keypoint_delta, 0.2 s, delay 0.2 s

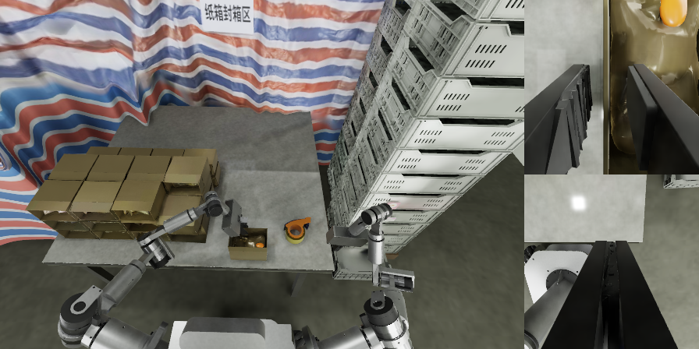R 331 1040 434, -12 99 6, 99 12 -4, 0. L -70 1100 543, 40 92 -1, -2 -1 -100, 23. Camera 1245, 1 78 62, 100 -1 0

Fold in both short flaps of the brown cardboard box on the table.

R439504518471492508470497508 L473459492514494510496501499
